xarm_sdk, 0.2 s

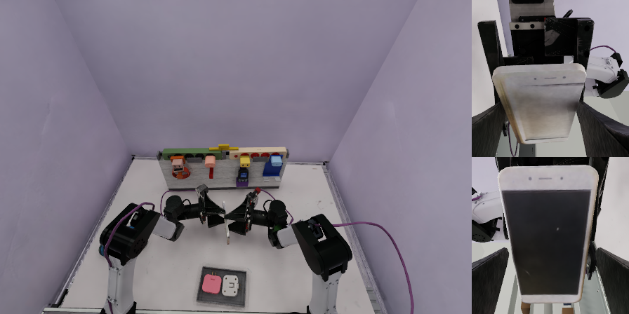R 311 -11 150, 16 99 -1, -1 -1 -100, 86. L 334 11 151, 15 -99 6, 0 6 100, 72. Camera -46 -24 880, 69 -1 -72, 1 -100 3
right.set_servo_cartesian([310.6, -11.3, 150.4, -90.6, 0.4, -9.2])
right.set_gripper_position(842)
left.set_servo_cartesian([334.4, 11.1, 150.8, 86.4, 0.7, 8.4])
left.set_gripper_position(697)

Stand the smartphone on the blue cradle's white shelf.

right.set_servo_cartesian([310.8, -11.2, 150.4, -90.6, 0.4, -9.3])
right.set_gripper_position(850)
left.set_servo_cartesian([334.5, 11.1, 151.0, 86.4, 0.7, 8.4])
left.set_gripper_position(295)
